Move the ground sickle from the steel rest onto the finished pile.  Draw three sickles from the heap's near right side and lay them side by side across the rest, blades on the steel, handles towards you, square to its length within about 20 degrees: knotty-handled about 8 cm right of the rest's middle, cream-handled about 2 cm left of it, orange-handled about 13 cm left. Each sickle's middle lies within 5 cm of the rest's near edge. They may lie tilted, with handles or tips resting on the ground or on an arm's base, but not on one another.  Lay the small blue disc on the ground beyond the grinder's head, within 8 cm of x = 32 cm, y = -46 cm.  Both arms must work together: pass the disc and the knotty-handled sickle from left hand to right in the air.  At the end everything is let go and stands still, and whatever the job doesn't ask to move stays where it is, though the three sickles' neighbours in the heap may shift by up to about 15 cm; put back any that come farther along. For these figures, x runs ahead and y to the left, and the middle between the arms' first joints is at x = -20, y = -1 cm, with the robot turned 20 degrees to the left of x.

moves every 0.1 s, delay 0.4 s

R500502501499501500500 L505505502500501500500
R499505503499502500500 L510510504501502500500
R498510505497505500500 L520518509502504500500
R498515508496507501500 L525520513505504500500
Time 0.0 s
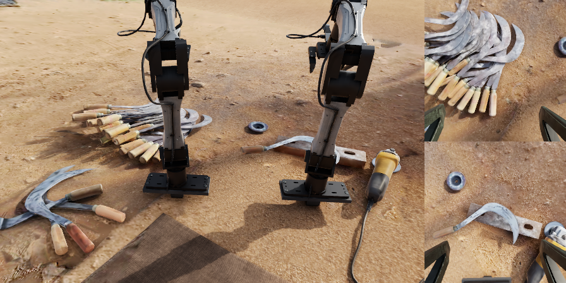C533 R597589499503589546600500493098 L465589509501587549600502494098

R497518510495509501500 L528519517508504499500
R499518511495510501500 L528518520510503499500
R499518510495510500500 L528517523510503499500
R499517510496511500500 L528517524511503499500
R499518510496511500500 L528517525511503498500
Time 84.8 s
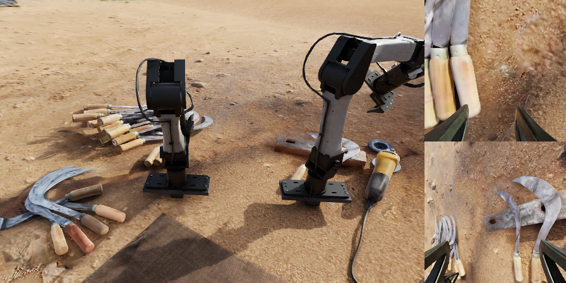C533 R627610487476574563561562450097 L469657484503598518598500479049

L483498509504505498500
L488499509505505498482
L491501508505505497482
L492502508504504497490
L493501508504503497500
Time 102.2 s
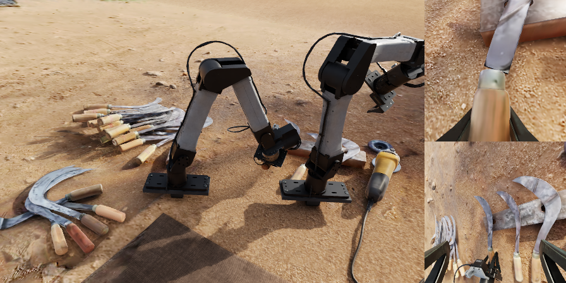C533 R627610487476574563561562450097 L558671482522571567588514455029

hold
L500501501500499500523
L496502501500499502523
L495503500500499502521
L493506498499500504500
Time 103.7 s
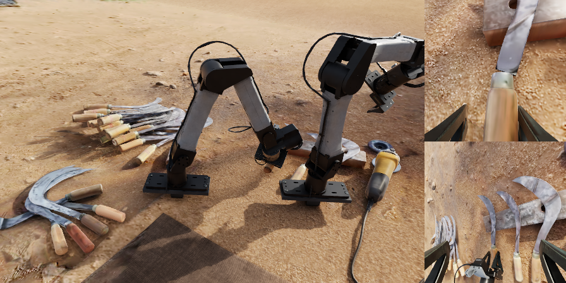C533 R627610487476574563561562450097 L557668482519571568590515458051

L488460483
L488458483
L490469489
L491481494
L492491499
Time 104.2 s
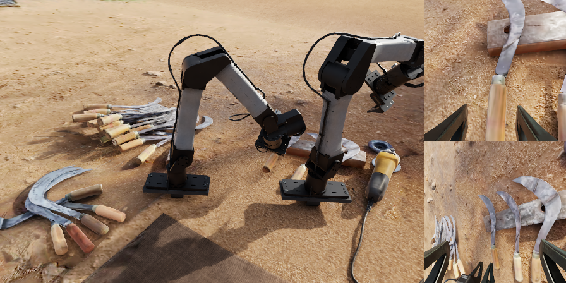C533 R627610487476574563561562450097 L557652477522571567589512457051

L495494499
L498493499
L500493499
L501492500
L502493500
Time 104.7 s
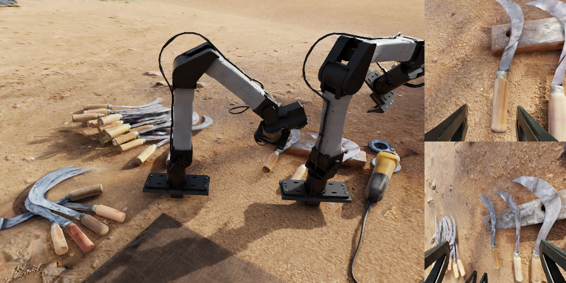C533 R627610487476574563561562450097 L555646474521572567589514457051

L502494500
L502497500
hold
hold
hold
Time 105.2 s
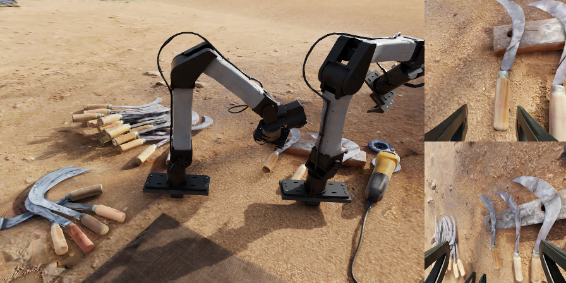C533 R627610487476574563561562450097 L555644474521571567590513458051

hold
hold
hold
hold
hold
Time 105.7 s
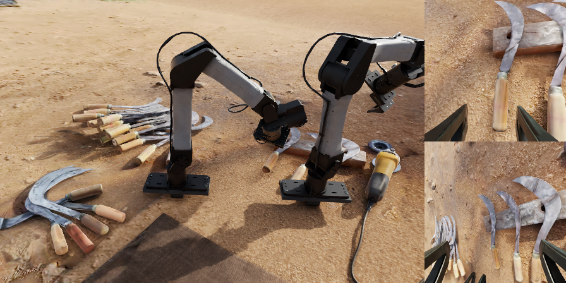C533 R627610487476574563561562450097 L555644474521571567590513458051

hold
hold
hold
hold
hold
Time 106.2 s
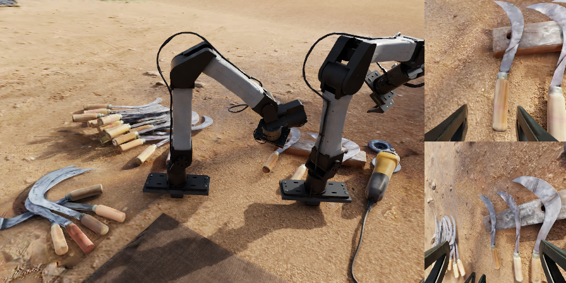C533 R627610487476574563561562450097 L555644474521571567590513458051

done
